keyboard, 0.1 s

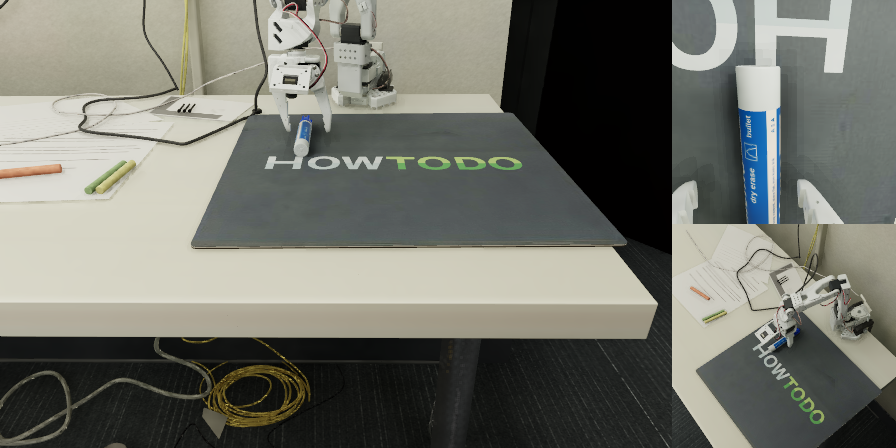R -50 242 719, -4 99 -12, -100 -4 2, 46. Camera 268, 0 48 88, 100 1 0

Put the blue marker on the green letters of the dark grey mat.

> f1 s1 x5
